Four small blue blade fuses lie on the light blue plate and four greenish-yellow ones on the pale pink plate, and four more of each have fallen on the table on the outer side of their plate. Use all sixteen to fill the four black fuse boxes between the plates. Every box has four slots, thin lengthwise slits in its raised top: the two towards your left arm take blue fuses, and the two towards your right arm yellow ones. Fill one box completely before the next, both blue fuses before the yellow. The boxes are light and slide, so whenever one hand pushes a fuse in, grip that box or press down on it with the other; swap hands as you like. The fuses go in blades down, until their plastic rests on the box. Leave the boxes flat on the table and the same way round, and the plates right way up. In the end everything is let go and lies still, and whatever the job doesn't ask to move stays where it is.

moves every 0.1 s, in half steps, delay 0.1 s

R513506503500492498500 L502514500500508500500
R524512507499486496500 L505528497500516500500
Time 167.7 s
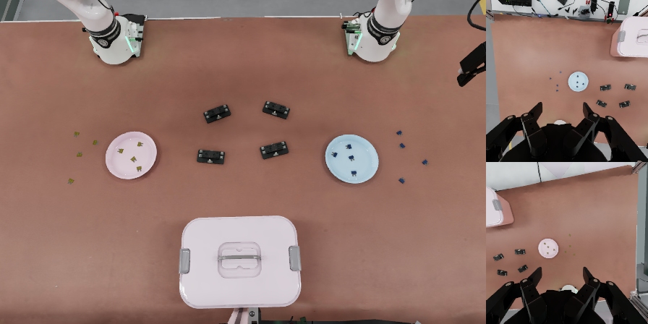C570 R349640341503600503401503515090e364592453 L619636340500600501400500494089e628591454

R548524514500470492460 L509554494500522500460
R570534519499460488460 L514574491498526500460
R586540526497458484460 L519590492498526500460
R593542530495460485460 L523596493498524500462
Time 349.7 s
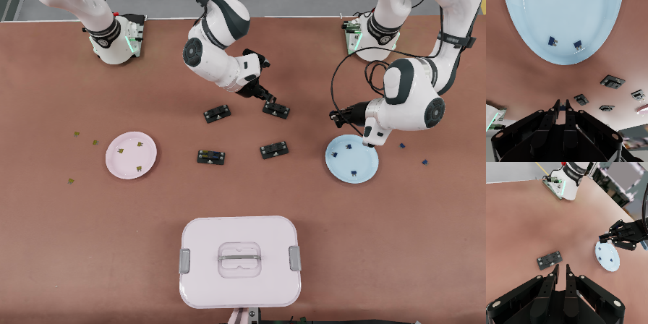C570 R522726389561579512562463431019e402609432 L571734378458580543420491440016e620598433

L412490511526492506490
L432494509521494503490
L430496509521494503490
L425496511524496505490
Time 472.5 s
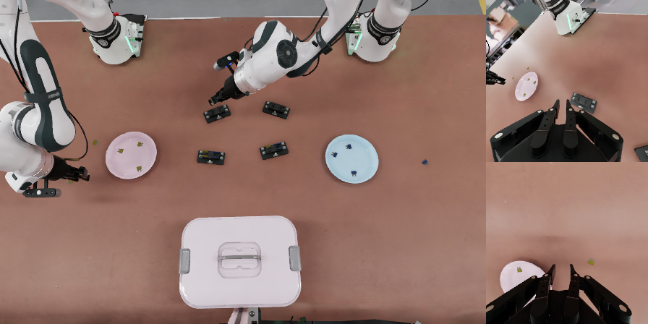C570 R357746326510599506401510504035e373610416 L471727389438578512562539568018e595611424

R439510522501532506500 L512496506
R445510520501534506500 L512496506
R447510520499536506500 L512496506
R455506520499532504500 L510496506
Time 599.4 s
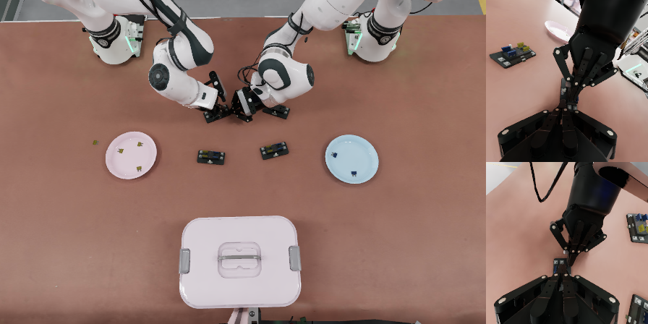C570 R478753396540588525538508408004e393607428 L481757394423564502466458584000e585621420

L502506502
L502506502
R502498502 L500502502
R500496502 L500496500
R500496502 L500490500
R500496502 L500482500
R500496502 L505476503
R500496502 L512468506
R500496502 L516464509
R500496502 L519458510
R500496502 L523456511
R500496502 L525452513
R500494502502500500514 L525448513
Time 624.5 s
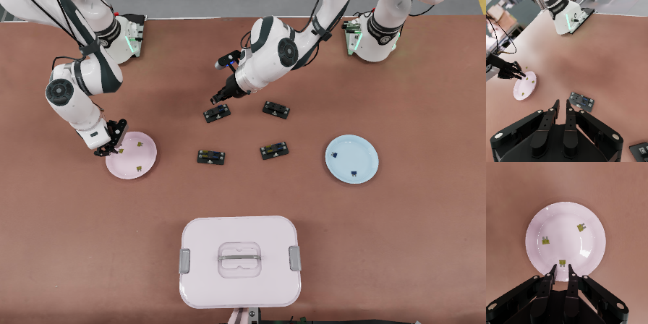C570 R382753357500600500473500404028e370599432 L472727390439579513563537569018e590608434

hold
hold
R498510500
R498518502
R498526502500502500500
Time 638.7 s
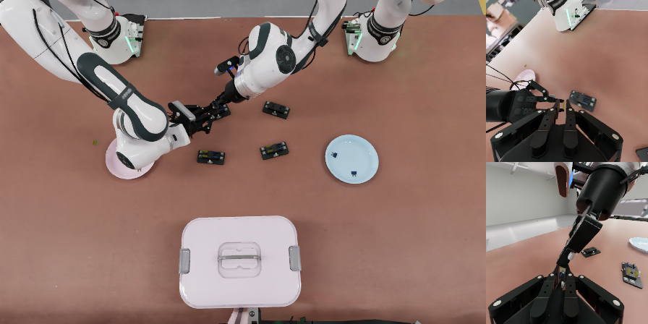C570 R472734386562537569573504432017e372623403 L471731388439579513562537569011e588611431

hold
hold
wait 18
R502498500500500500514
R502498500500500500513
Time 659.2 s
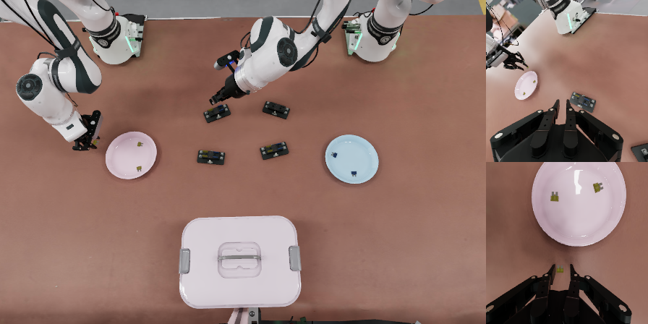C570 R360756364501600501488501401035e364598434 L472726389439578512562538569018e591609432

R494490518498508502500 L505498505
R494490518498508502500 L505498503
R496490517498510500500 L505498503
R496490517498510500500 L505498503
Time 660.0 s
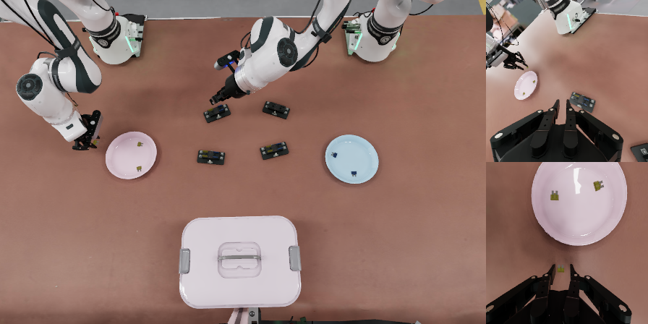C570 R360757365501600501487501401035e364598434 L472726389439578512562537569018e591609433

R497488513498506500500 L502498502
R497488513498506500500
R498488511498506500500
R500486510
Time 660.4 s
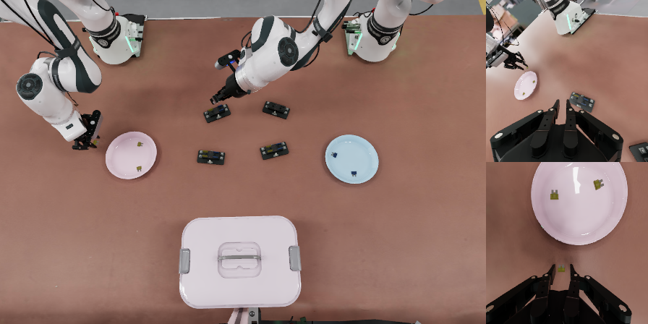C570 R359757365501600501485501401035e363598434 L472726389439579513562537569018e591608433

R499486506
R501486504
R501486504
R501488504
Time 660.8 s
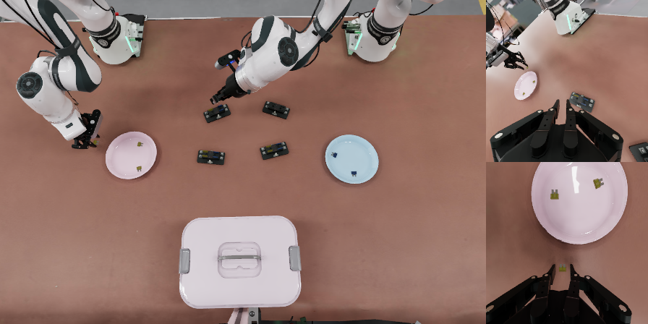C570 R359757366501600501484501401035e364598435 L472726389439578513562537569018e591608433

R501488504
R501488504
R501488504
R501488504
R500488502
R500490502
R500494502
hold
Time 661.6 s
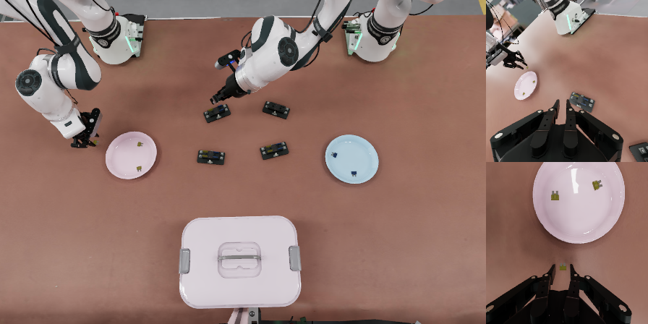C570 R359755366501600500484500401035e364597436 L472726389439578513562537569018e591608433

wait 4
R500510500500498500500
R498518500500496500500
R498520500
R498526498
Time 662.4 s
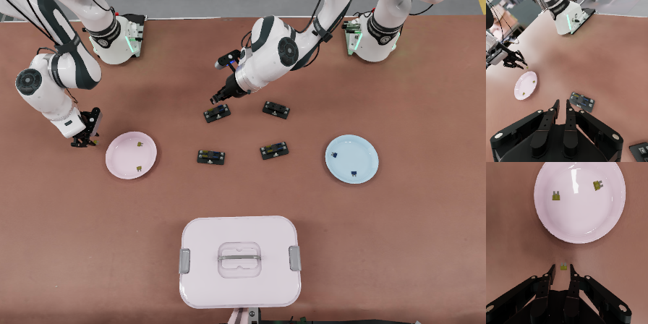C570 R359755367501600500484500401035e364597436 L472726389439578513562537569018e591608433

R499530496
R499532494
R498532492
R498532492
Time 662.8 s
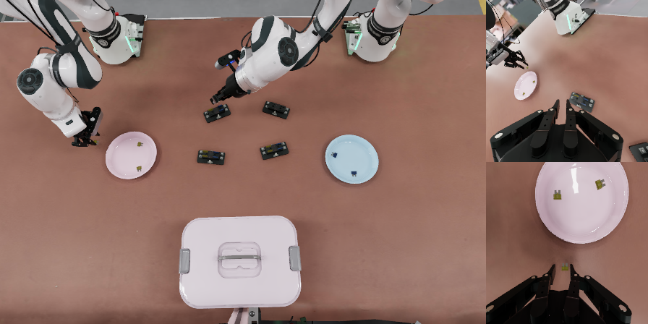C570 R359756367501600500484500401035e364597436 L472726389439578513562537569018e591608433

R498530490
R498528490
R498526490
R497526488
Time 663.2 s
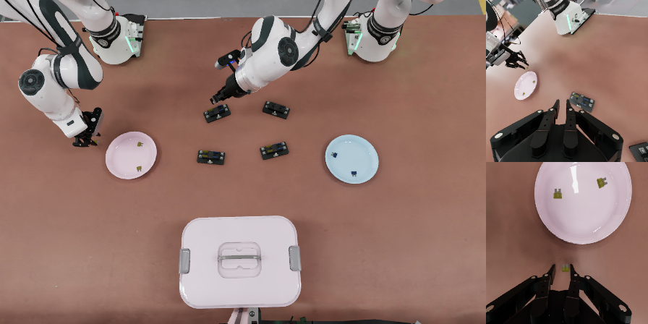C570 R359757367501600500484500401035e364598435 L472726389439578513562537569018e591608433

R495526489
R495526489
R497526488
R497526488
R497526488
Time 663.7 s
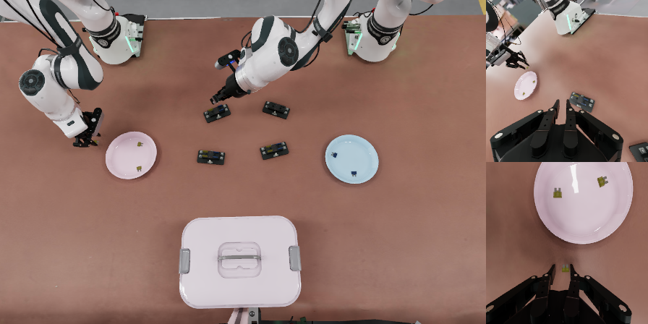C570 R359758368501600500484500401035e364598434 L472726389439579512562537569018e591608433

R497526488
R497524488
R497524488
R497522488
R497522488
R497522488
R497522488
R497522488
R497522488
R497518488
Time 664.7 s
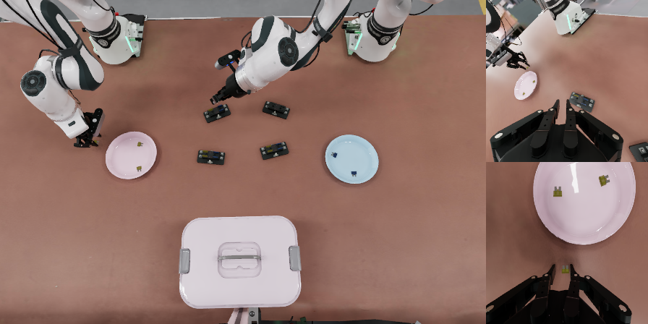C570 R359759368501600500485500401035e363599433 L472726389439579513562537569018e591608433

R497510488
R498504490
R498502492
R497502495
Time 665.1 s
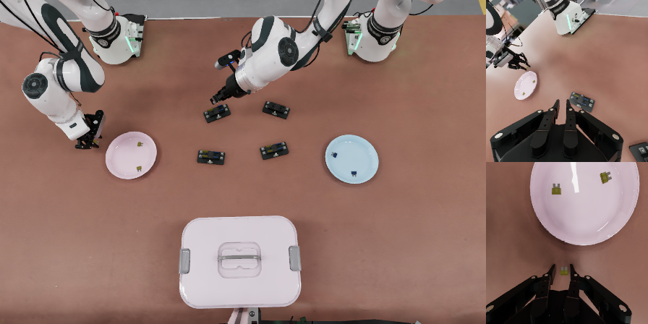C570 R359761367501600500485500401035e363600431 L472726389439579513562537569018e591608433

R497502495
R497502495
R497502495
R497502495
R499502494
R499502496
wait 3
R500500498502498500465
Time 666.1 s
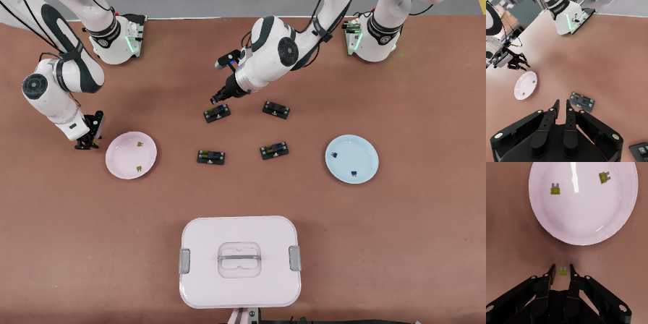C570 R359761366501600500486500401035e363600431 L472726389439579513562537569018e591608433

R500498498502498500465
R498500500502498500466
R498500502502498500483
R498500502502498500484
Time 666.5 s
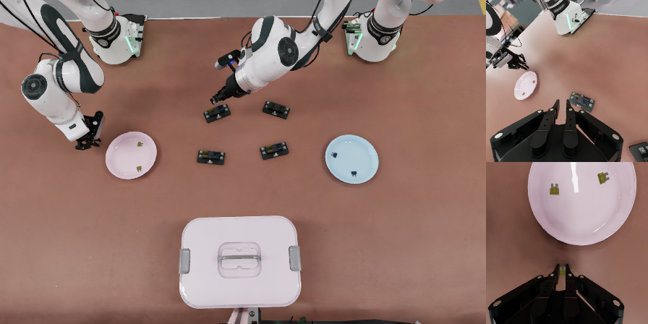C570 R359761366501600500486500401017e363600431 L472726389439579513562537569018e591608433

R498500502502498500484
R501492504
R503482503
R510466506505508497490
R516448507511518493490
R533428509516534488490
R552410511517546486490
R573402514519552483490
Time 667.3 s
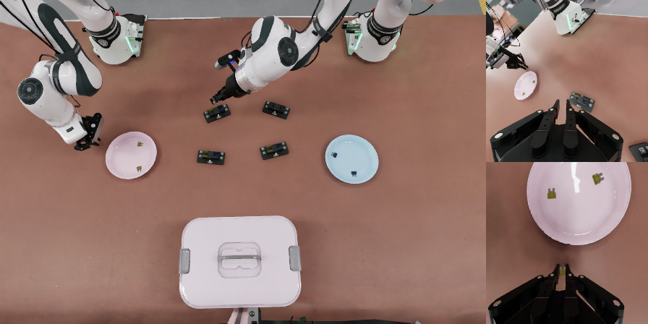C570 R361757366504600507475508403017e364599433 L472726389439579513562537569018e591608433

R586402518521554485490
R597414521523554485490
R605424522524552487490
R584444520516538488490
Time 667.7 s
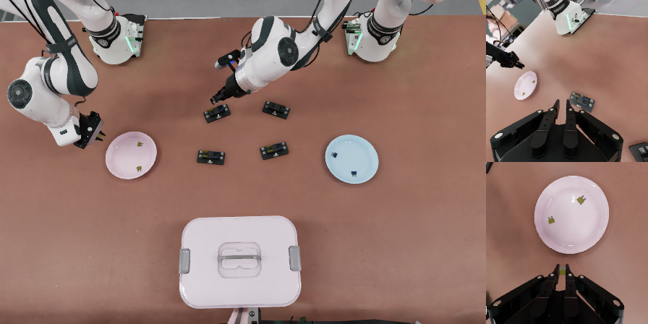C570 R372747367512598516453520414017e366596439 L472726389439579513562537569018e591608433

R588450519518538490490
R593452522522542489490
R580456519518536490490
R589456515519538492490
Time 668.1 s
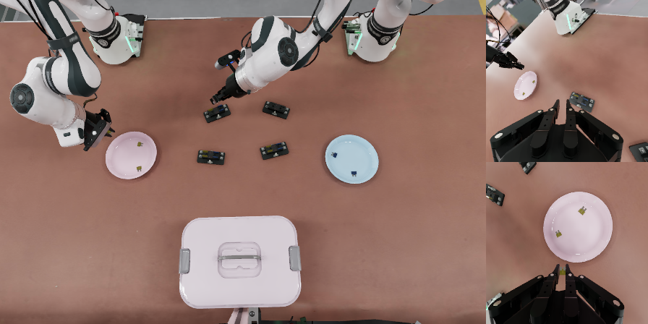C570 R382743369518596523439529426017e367596440 L472726389439579513562537569018e591608433

R598458517523540491490
R584464516519534492490
R594466516523536491490
R600470517527540492490
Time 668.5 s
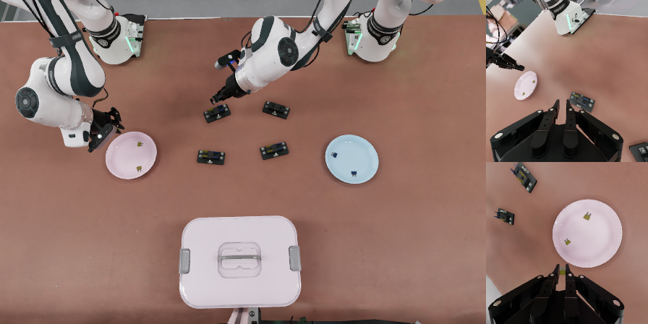C570 R390740370522594527430535438017e369596440 L472726389439579513562537569018e591608433

R587474513523532491490
R595478512525534492490
R603478512529538491490
R589480511525532492490
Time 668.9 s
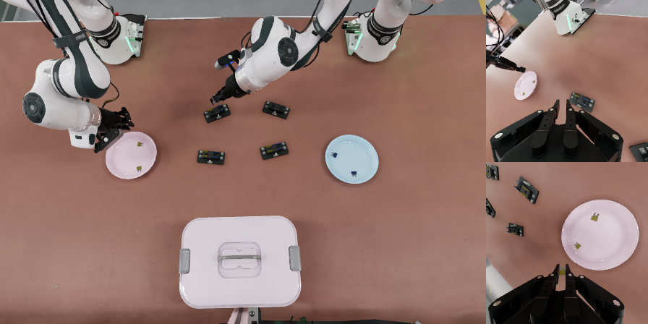C570 R400738372527590533421541454017e370596438 L472726389439579513562537569018e591608433

R597478511527532494490
R605478513531536493490
R591478512525530494490
R599478513527532494490
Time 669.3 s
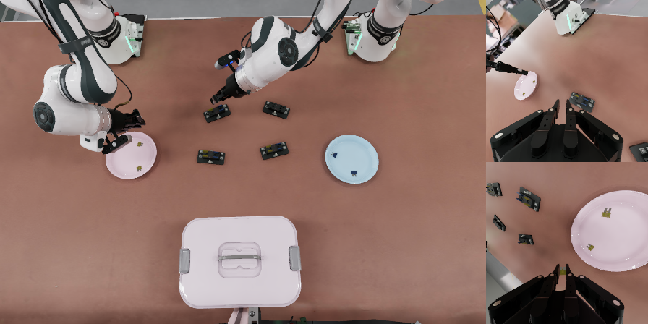C570 R410737374533586539415545472017e371598434 L472726389439579513562537569018e591608433

R605478513532536495490
R591476512527530494490
R599478513530530495490
R607476513534532496490
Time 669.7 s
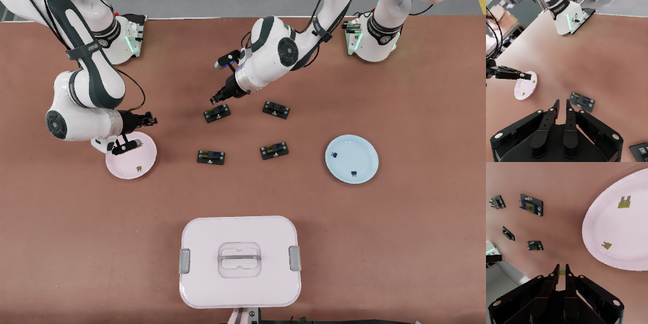C570 R421737375538581545412546492017e373601430 L472726389439579513562537569018e591608433

R591476512530528495490
R599478513532528497490
R608476515536532498490
R593476512530526497490
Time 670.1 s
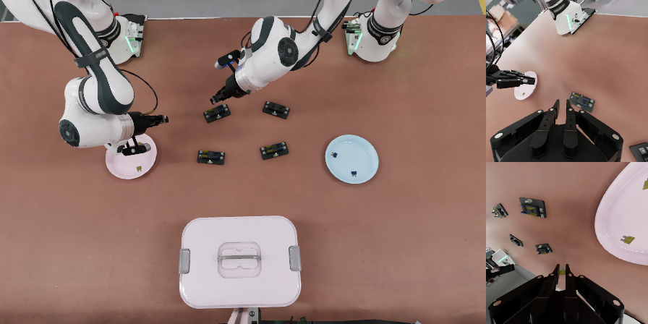C570 R431736377543575551411544511017e375603425 L472726389439579513562537569018e591608433

R599476513532528497490
R608476515536530498490
R591474512532526497490
R598474515534526498490
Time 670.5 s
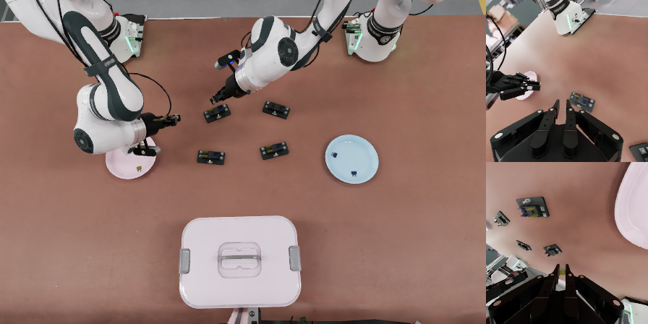C570 R441737379547569555412539526017e377606421 L472726389439579513562537569018e591608433

R606474515539528499490
R591472512533522499490
R598474515535522500490
R598474515537524500490
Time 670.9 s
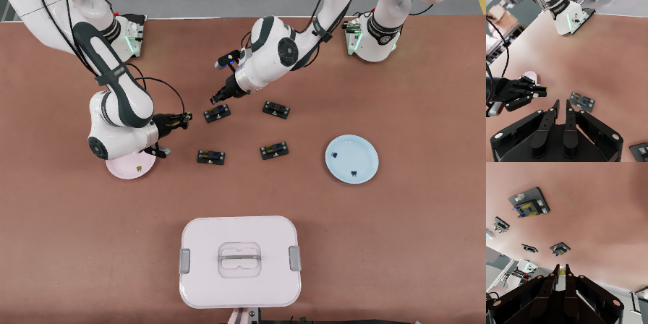C570 R451737381551562560414529542017e379611416 L472726389439579513562537569018e591608433

R591472514534522498490
R585474514534522498490
R576472512534520498490
R570470511533520499490
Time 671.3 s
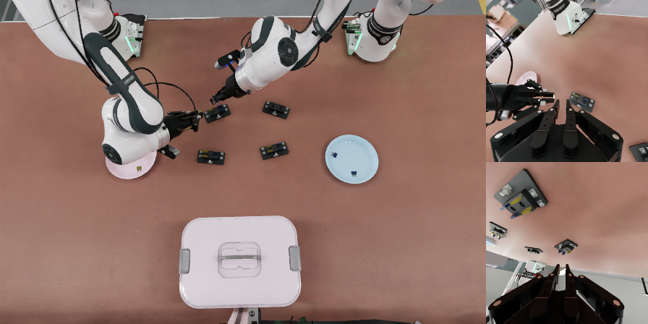C570 R459738383554556563417520553017e381615413 L472726389439579513562537569018e591608433

R561468509526516498490
R557466508526516498490
R553464509526516498490
R553464509528516498490
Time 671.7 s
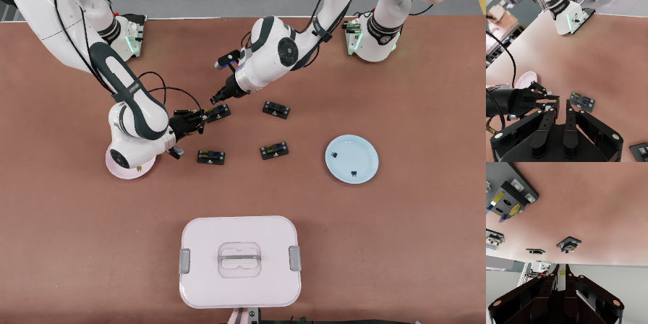C570 R464739385556550566421510560017e383618410 L472726389439579513562537569018e591608433

R551464509528516498490
R546466506524512497490
R546466506524512497490
R544464506524512497490
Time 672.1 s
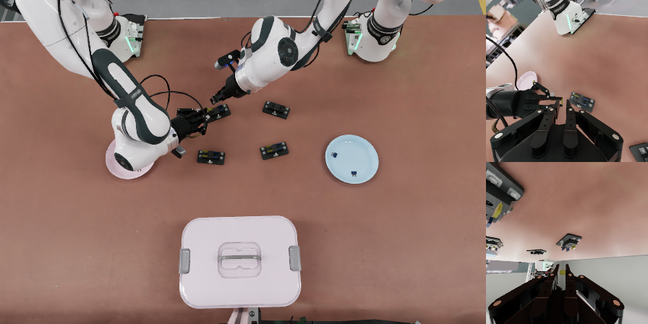C570 R467739386558545568424500565017e383621408 L472726389439579513562537569018e591608433

R542464505519510494490
R537462502513508493490
R535462500508506492490
R534460498506506492490
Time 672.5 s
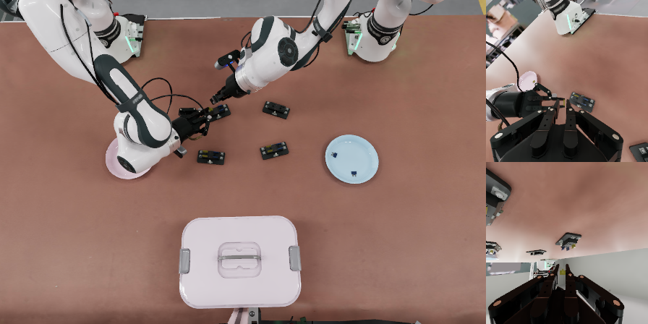C570 R468740387559542569425496566017e384623406 L472726389439579513562537569018e591608433

R535458500506506492490
R533458501506506492490
R533460501506506490490
R533460501506506490490
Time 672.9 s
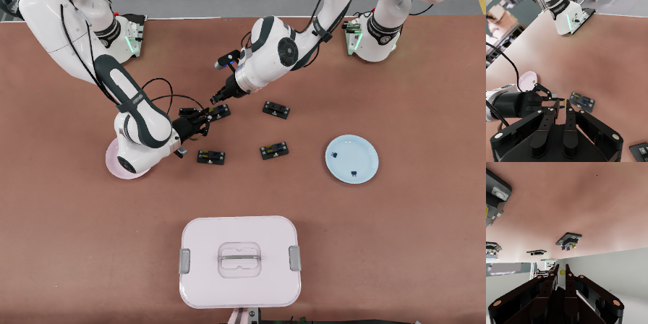C570 R468739386559542569425495566017e384623406 L472726389439579513562537569018e591608433

R533460501506506490490
R531460501506506490490
R531460501506506490490
R531460501506506490490
R531460501506506490490
R531460501506506490490
R525466501505504493490
R515474501
R506484499
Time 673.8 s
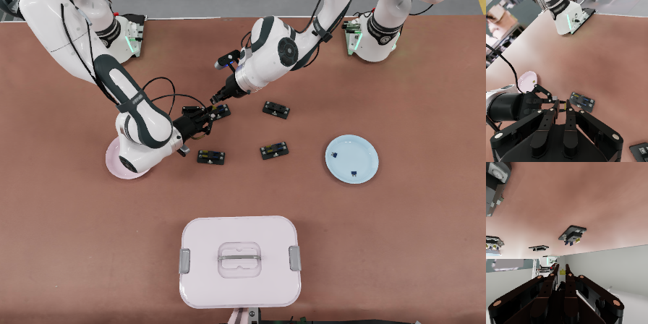C570 R472736387562538569427496568017e384623406 L472726389439579513562537569018e591608433

R500488500
R500490500
R498490500
R498490500
R498490500
R498490500
R498490500
R498492500
R498492500
R498492500
R498492500
R496492501
R496494501
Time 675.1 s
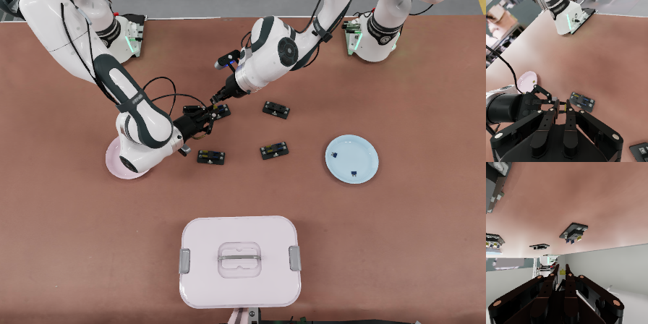C570 R472735387562537569427496568017e384623406 L472726389439579513562537569018e591608433

R496496501
R497498503
R497500503
R497500503
R497500503
R497500503
R497500503
R497500503
R497500503
R497500505
R497500505
R497500505
R497500505 L502508498
R497500505 L501514496
R499500504 L501518494
L500520492
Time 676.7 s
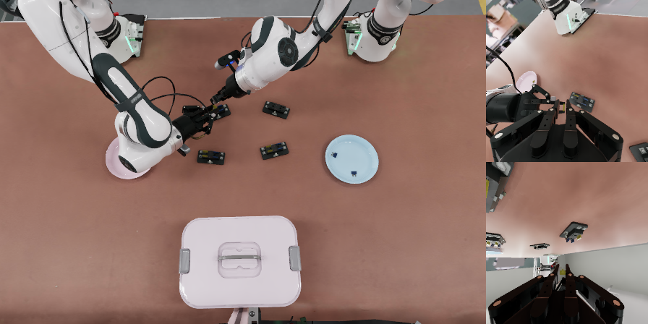C570 R472734386562537569427496568017e384622407 L472727389440579512562537569018e591609432

L498522490
L496522491
L494518491
L494514491
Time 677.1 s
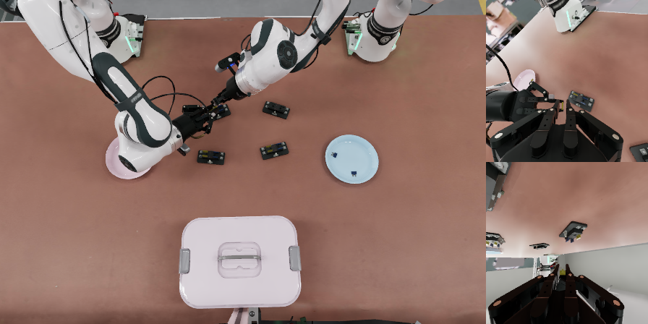C570 R472734387562537569427496568017e384622407 L473730389440579512562536570018e590610431

L494510491
L494506493
L497504495
L497502495
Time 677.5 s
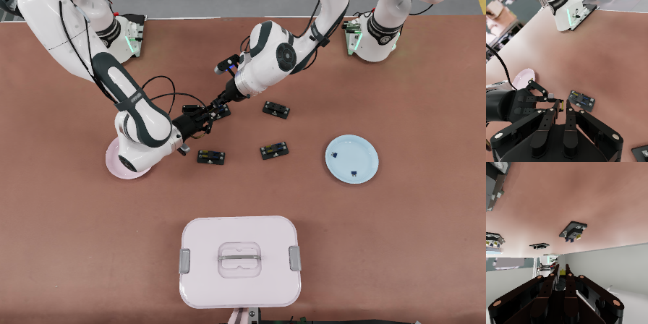C570 R472734387562537569427496568017e384622407 L472730388440579512562536570018e589611431

L499502496
L499502496
L499502496
L499502496
L499502496
L499502496
L497502497
hold
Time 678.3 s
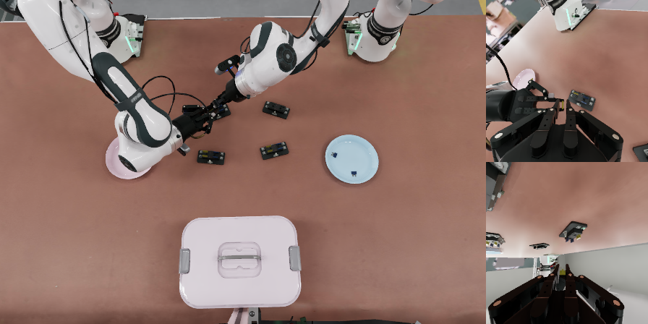C570 R472734387562538569427496568017e384622407 L472731388440579512563537569018e589611430

hold
hold
hold
hold
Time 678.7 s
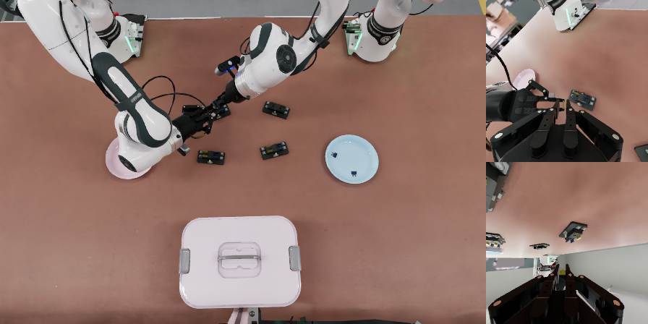C570 R472734387562538569427496568017e384622407 L472731388440579512563537569018e589611430

L500500500500500500482
L500500500500500500482
L500500500500500500482
hold
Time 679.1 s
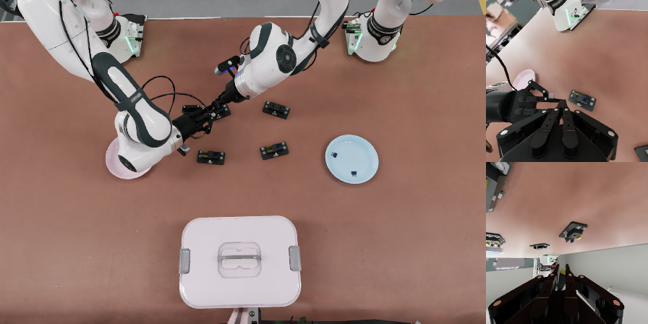C570 R472734387562538569427496568017e384622407 L472731388440579513563537568003e589611430

hold
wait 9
R500500500500500500514
R500500500500500500513
R500500500500500500513
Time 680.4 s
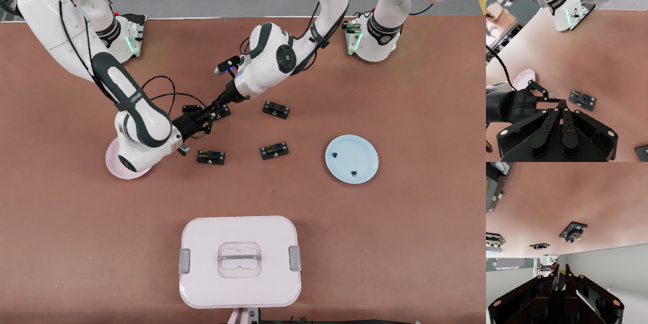C570 R472734387562538569427496568021e384622407 L472731388440579513563537568003e589611430

R500500500500500500505
hold
L503502503
L503502503
L503502503
L503502503
L503502503
L503502503
R492506492 L505500503
R484510483 L505496505
R484508483493496495500 L509494504503494497497
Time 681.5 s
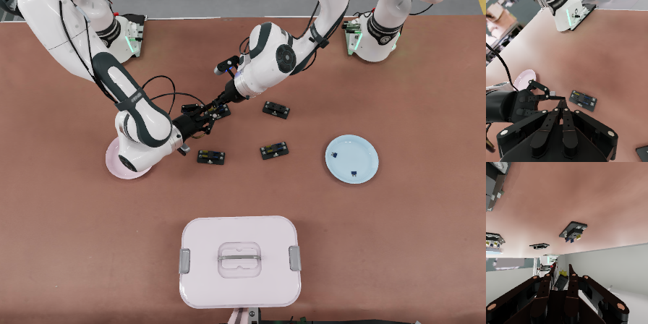C570 R472735386562538568427496568030e384622407 L471730388439579512563537568003e589611430

R486506485488492490500 L513496503507488496497
R487504487477486481500 L521496503513476493497
R486504485468480474500 L528496506518466490497
R482504484462476469500 L527502512520458487497
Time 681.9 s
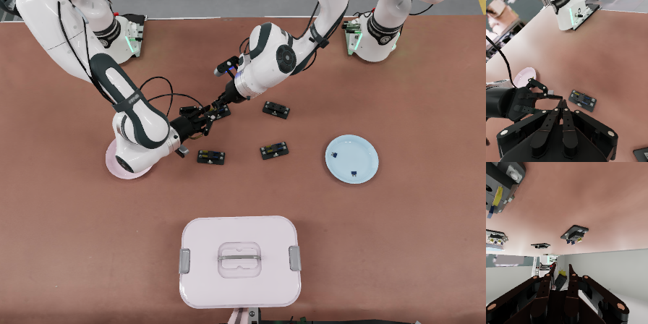C570 R471735385563538567426504567030e383622407 L472731387440579512559534573003e589611431

R480502482460474468500 L526506517520454487497
R476502483458472468471 L515512521518454488497
R476504483458472468471 L505516521518454488497
R474506485458472468472 L498518517518454488497
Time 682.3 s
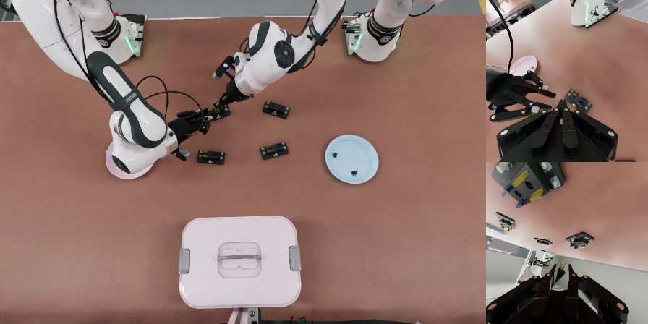C570 R468735382563542566422532554012e382621407 L473734389442581507542522588003e586611434

R475508487458470468488 L490522512518452488497
R473514490458470468500 L487528507518454488497
R474516494458470468500 L484536503516454490497
R475518497460470468500 L481538498514454491497
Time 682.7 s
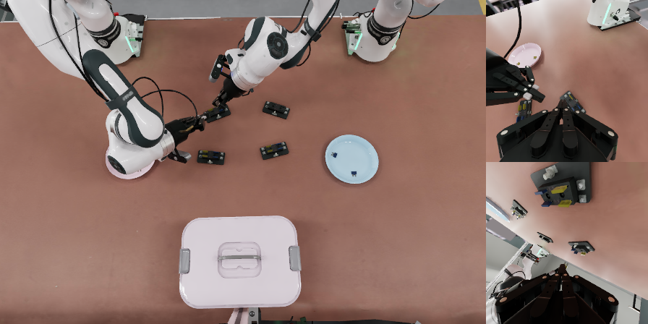C570 R466736380562545564424554535001e380620407 L472737392445584503521510597003e582612438

R474520502460470470500 L476540495514454491497
R475522506460468470500 L476540493515454493497
R477524507459468470500 L475540491513454493497
R479524509459468470500 L477538491513454495497
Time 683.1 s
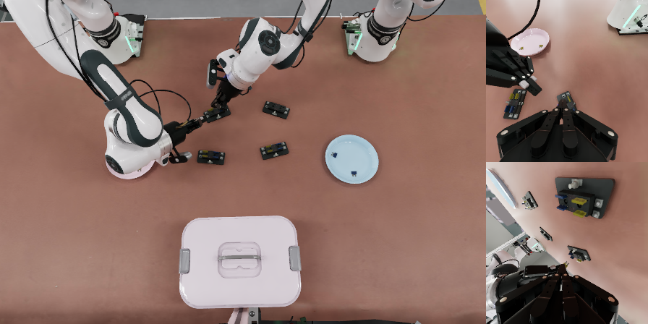C570 R464739379561548563431571513001e379620407 L469743393448586498498501600003e577615441

R482524510459468470500 L481536490513454495497
R484524512461466472500 L485530489511454495497
R485524514461466472500 L487524489511452495497
R487524515461466472500 L490516490509460496497
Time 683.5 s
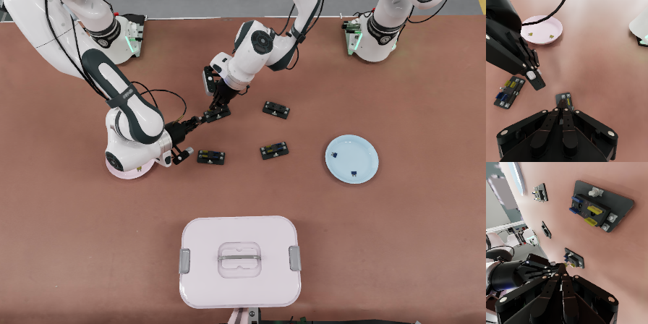C570 R463742380560551562441580492001e379620407 L468747393451587494478494597003e572618444

R489524515461466472500 L492512490505468497497
R489522515461464472500 L493508489502482498497
R491522514461464472500 L497506488500490498497
R493520514461464472500 L497504488500494498497
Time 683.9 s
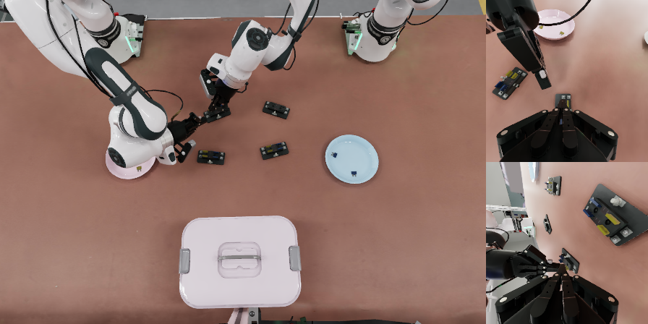C570 R463746381559554560458584465001e378620407 L467748393453588491464490593003e570620448

R493520514461464472500 L497504488
R495520515461464472500 L498504490
R495520515461462472500 L498504492
R497518515461462472500 L498504492
